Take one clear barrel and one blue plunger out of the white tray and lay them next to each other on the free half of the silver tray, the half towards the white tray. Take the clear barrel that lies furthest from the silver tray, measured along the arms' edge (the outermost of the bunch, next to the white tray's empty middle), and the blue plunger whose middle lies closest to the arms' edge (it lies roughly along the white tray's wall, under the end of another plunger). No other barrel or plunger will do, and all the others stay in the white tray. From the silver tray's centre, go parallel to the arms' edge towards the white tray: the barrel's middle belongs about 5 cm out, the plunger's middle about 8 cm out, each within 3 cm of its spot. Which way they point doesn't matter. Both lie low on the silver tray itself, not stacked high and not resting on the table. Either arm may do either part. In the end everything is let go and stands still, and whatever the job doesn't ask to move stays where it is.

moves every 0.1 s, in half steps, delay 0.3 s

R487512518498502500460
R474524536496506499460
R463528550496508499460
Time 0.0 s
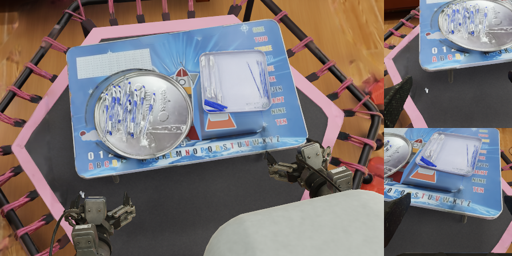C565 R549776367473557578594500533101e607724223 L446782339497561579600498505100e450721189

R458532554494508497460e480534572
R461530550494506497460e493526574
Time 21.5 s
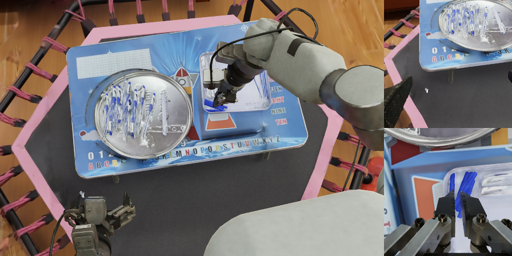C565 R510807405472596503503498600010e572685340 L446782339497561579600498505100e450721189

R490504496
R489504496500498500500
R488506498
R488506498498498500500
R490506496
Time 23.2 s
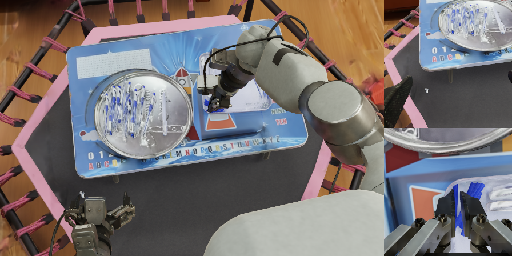C565 R507813404472596501502499600010e562691336 L446782339497561579600498505100e450721189

R500500500
hold
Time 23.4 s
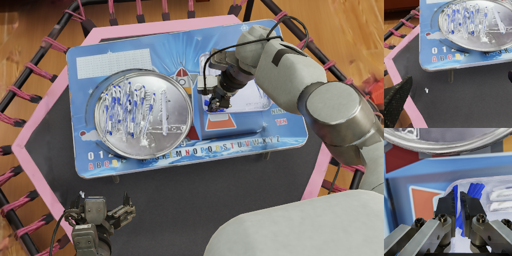C565 R507813404472596501502499600010e561692336 L446782339497561579600498505100e450721189

hold
hold
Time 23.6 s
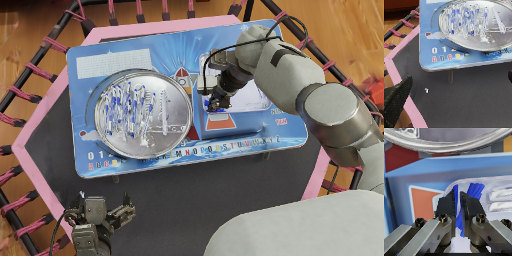C565 R507813404472596501501499600010e561692335 L446782339497561579600498505100e450721189

R500500500500498500490
R500500500500498500490
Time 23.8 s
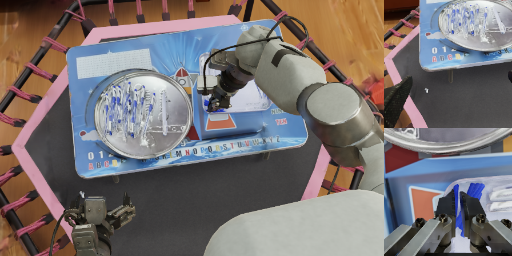C565 R507813404472596501501499600010e561692336 L446782339497561579600498505100e450721189

R500500500500500500495
hold
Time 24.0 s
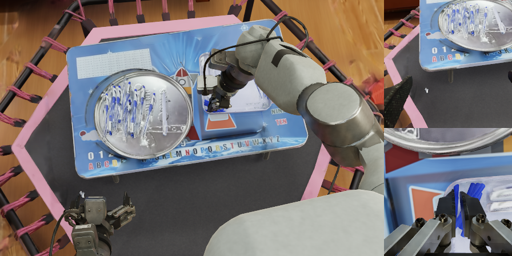C565 R507813404472596501501499600007e561692336 L446782339497561579600498505100e450721189

hold
hold
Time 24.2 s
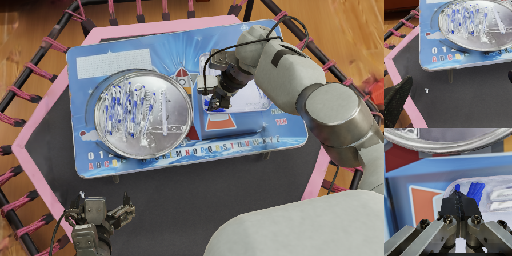C565 R507813404472596501501499600004e561692335 L446782339497561579600498505100e450721189

hold
hold
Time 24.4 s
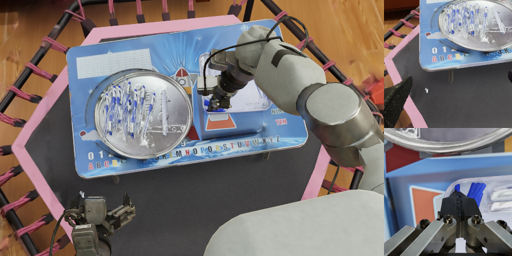C565 R507813404472596501501499600004e561692335 L446782339497561579600498505100e450721189

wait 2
R500494500501500516496
R500486500501500533497
R510484502500502536497
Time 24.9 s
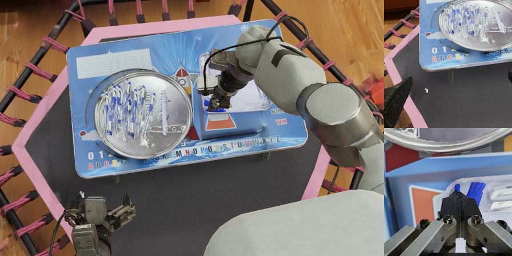C565 R507813404472596501501499600004e562692336 L446782339497561579600498505100e450721189

R502484498500502538497
R487486494498500524497
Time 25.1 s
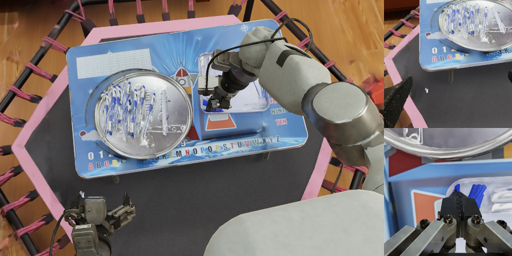C565 R506812404464593502500499600004e565692336 L446782339497561579600498505100e450721189

R488492500
R475486504
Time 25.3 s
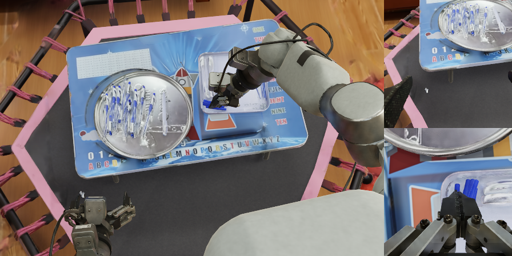C565 R506809404451587502501498600004e571693336 L446782339497561579600498505100e450721189

R479488503
R481482505502500486497e514474515
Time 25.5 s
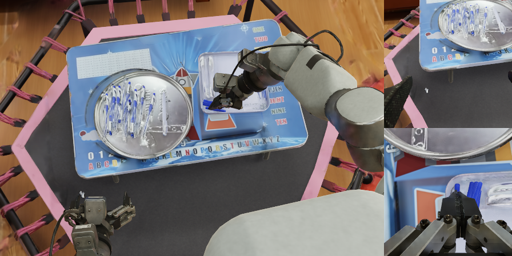C565 R506809404446584501501499600004e572695335 L446782339497561579600498505100e450721189

R477474504500500474497
R467468503502498488497
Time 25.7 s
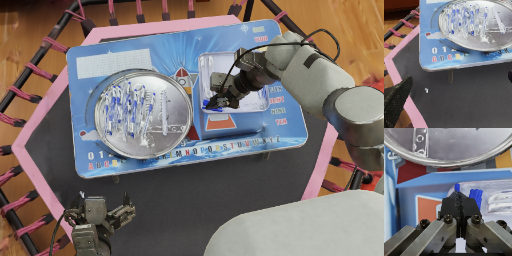C565 R504808403446584501501500600003e572694335 L446782339497561579600498505100e450721189

R477484502
R504502499
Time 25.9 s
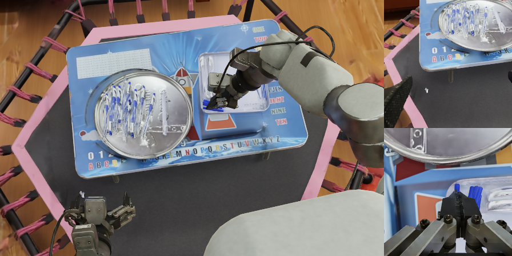C565 R504808404453588501502500600003e573692336 L446782339497561579600498505100e450721189

R506502501
hold
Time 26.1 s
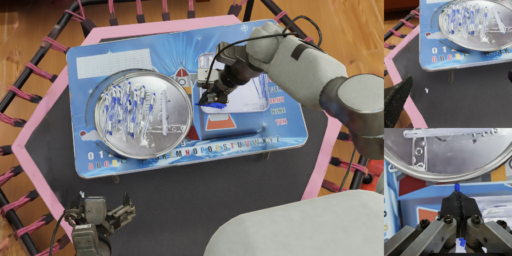C565 R500805404455589502501499600003e572689338 L446782339497561579600498505100e450721189

hold
hold
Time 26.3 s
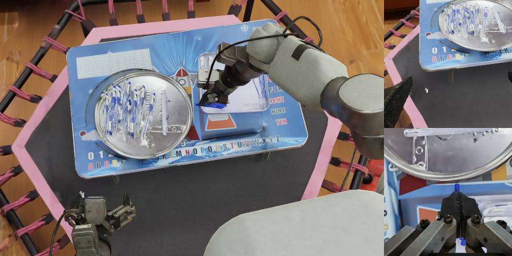C565 R500805404455589502501499600003e573689338 L446782339497561579600498505100e450721189

R498498502498510498497
R491496503496520497497
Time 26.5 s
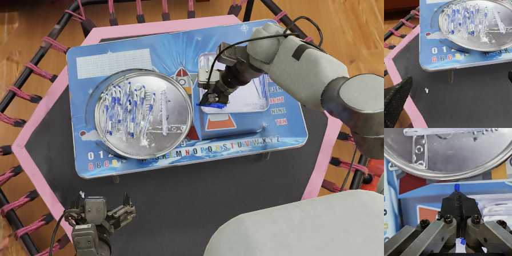C565 R501805404455590502501499600003e573689338 L446782339497561579600498505100e450721189

R480490501494528499497
R473488502492534499497
R472488499492534499497
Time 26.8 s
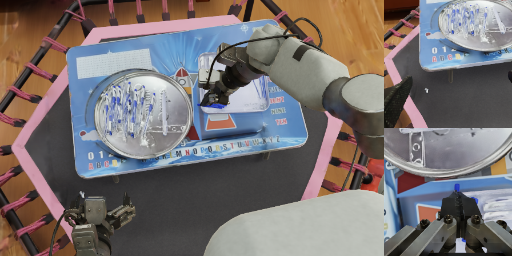C565 R501806404457590503507499600003e575689338 L446782339497561579600498505100e450721189

R472488497492534501497
R474492496492536501497
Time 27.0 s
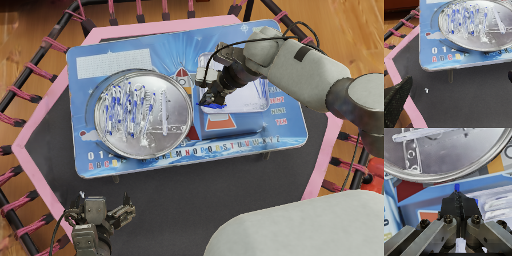C565 R500805405459591506519502598003e577689338 L446782339497561579600498505100e450721189

R476496496492536501497
R472496495491536503497
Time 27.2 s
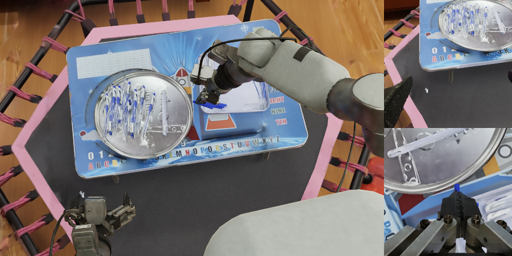C565 R498804406461592509532504595003e578689338 L446782339497561579600498505100e450721189

R474496498491536503497
R474498498491536503497
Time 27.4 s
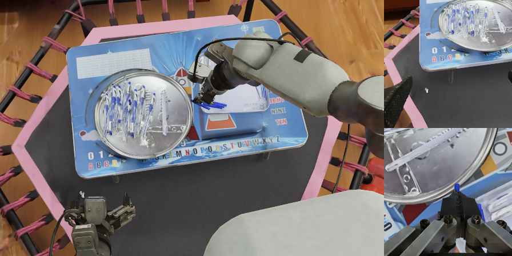C565 R496804406463592512545506589003e579690337 L446782339497561579600498505100e450721189

R472498497491536505497
R468498495491536505497e488504498
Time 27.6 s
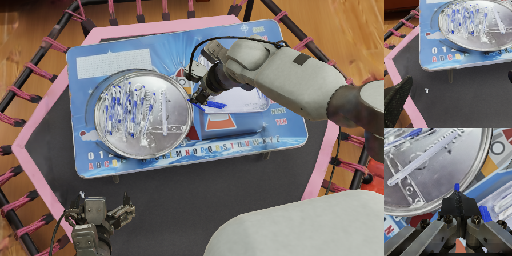C565 R494804407465593515557508582003e580692336 L446782339497561579600498505100e450721189

R476500498491536503497
R476498500493536503497
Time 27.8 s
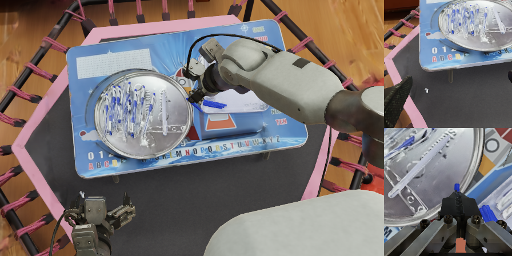C565 R493804407467593517567511573003e579694335 L446782339497561579600498505100e450721189

R474500500493536507497
R472506495492536509497e483512493
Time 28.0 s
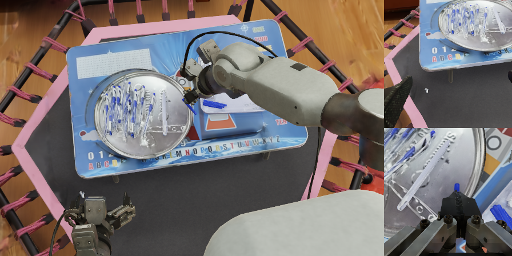C565 R491804407468593518577514562003e578696334 L446782339497561579600498505100e450721189

R474506500493538507497e480508497
R481510503495536503497
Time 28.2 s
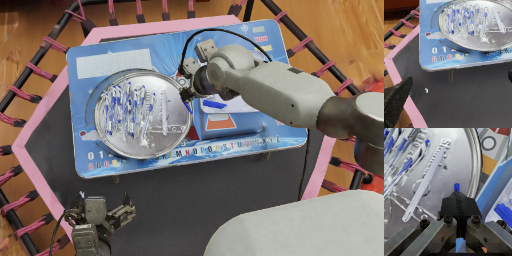C565 R489804408470593520585516551003e577697333 L446782339497561579600498505100e450721189

R478512500495536507497
R489520496495530507497
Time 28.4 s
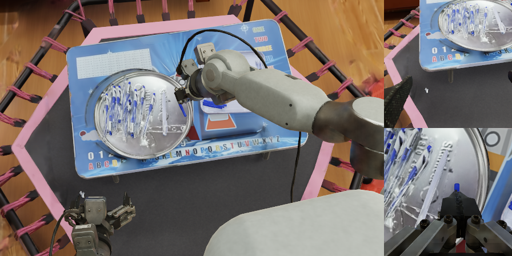C565 R487805408470593522590520538003e575699332 L446782339497561579600498505100e450721189

R492520499495522505497
R496516501497516504497e484500499
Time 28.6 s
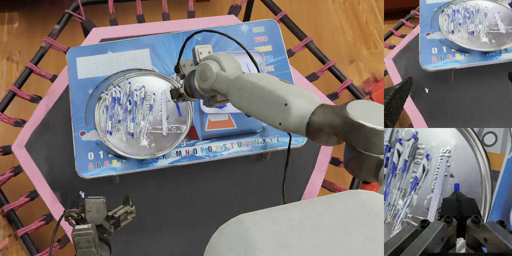C565 R485805408472593524594522525003e573701331 L446782339497561579600498505100e450721189

R496514501498514502497e487496502
R499512504500512500497
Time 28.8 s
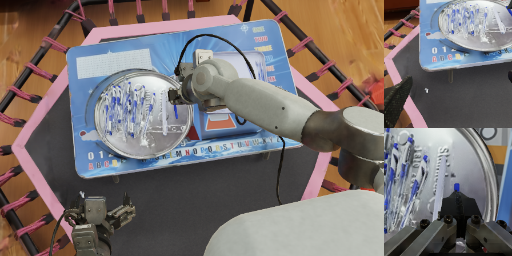C565 R484807408472593525596524516003e571703330 L446782339497561579600498505100e450721189

R495508505500508502497
R498512500
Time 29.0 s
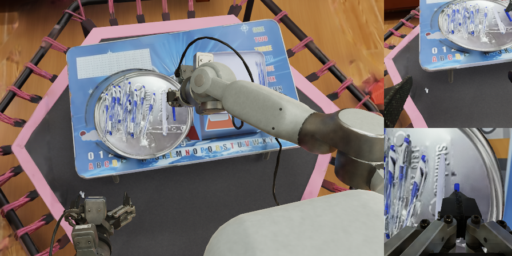C565 R484809408472593525596526510003e570703329 L446782339497561579600498505100e450721189

R500508500500502500514
R498502500500500500512
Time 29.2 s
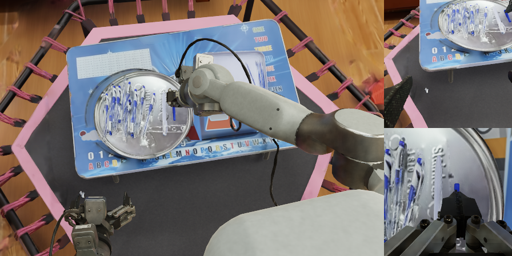C565 R484810408473593527596526506003e569703329 L446782339497561579600498505100e450721189

R496500499500500500509
hold
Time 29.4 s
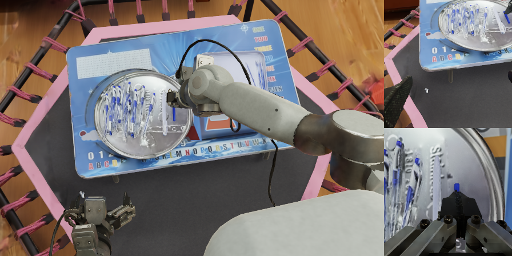C565 R484811408474593527596526505004e568704329 L446782339497561579600498505100e450721189

hold
hold
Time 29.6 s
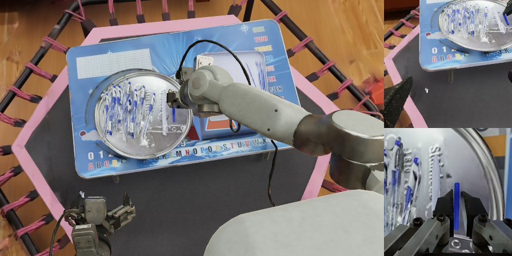C565 R484812408474593527596526505012e568704329 L446782339497561579600498505100e450721189

hold
hold
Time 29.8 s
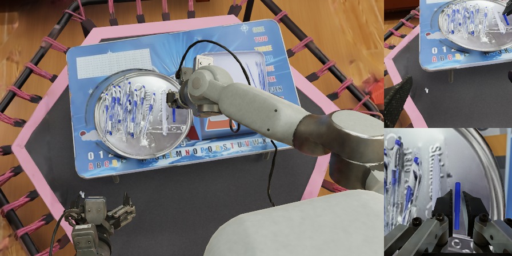C565 R484812408474593527596526505013e568704329 L446782339497561579600498505100e450721189

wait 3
R500482500
R500464500
R504438499502500502540
R509422495502498502540
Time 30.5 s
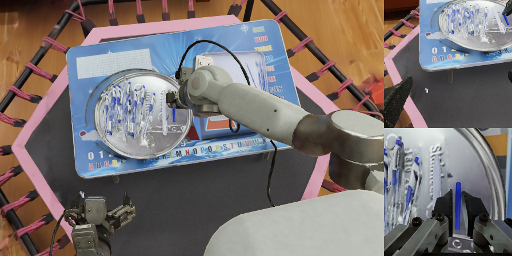C565 R484811408474593526597526505013e568704329 L446782339497561579600498505100e450721189

R528420480502498502540
R542424467502498502540
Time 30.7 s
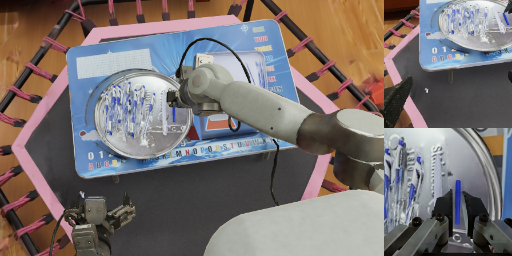C565 R484808408474593526597525505019e571703330 L446782339497561579600498505100e450721189

R554430458500498502540
R553436450500498502532
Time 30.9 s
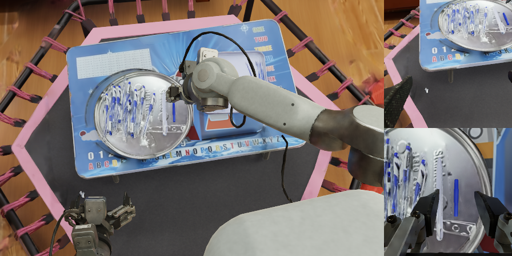C565 R487800407474593527597525505049e578702330 L446782339497561579600498505100e450721189

R528458468500498502517
R503486484500498502507
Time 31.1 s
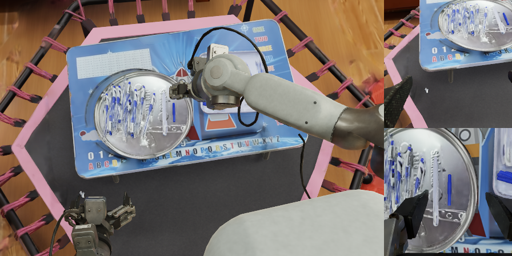C565 R493793404474593527597525505075e588700330 L446782339497561579600498505100e450721189

R493498493
hold
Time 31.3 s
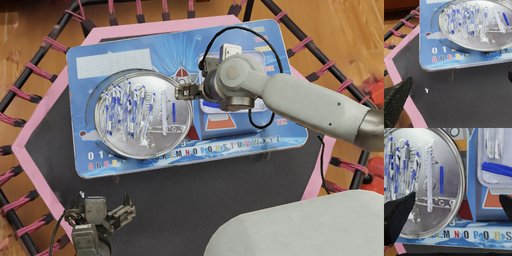C565 R498788400474593527597526505095e596699329 L446782339497561579600498505100e450721189

hold
hold
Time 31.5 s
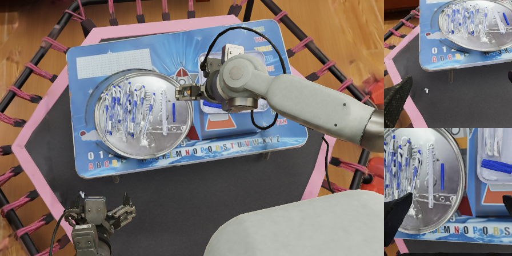C565 R498787399474593527596526505099e597698328 L446782339497561579600498505100e450721189

hold
hold
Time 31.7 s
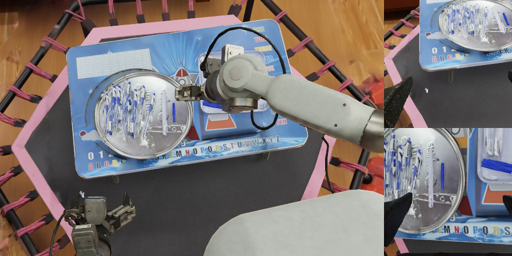C565 R498787399474593527596526505099e597698328 L446782339497561579600498505100e450721189

hold
hold
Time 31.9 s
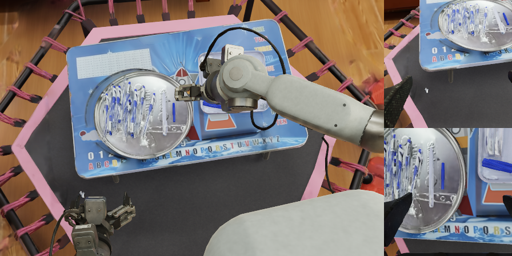C565 R498787399473593527596526505099e597699328 L446782339497561579600498505100e450721189

hold
hold
